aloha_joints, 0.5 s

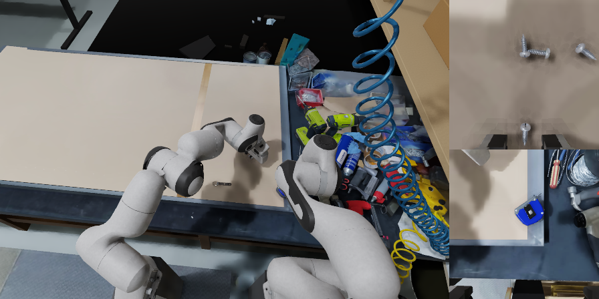R joints 1 -38 -1 -158 1 120 45, 330 -301 264, -1 2 -100, 0 -100 -2, 78. L joints -27 56 -11 -74 12 128 46, 602 -125 20, -1 1 -100, -67 -74 0, 25. Camera -127 -40 1154, 55 3 -83, 9 -100 2
[-0.474, 0.970, -0.201, -1.296, 0.215, 2.227, 0.794, 0.32, 0.015, -0.663, -0.012, -2.759, 0.011, 2.090, 0.783, 1.00]

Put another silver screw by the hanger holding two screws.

[-0.485, 1.012, -0.193, -1.241, 0.208, 2.232, 0.801, 0.18, 0.015, -0.663, -0.012, -2.759, 0.011, 2.090, 0.783, 1.00]
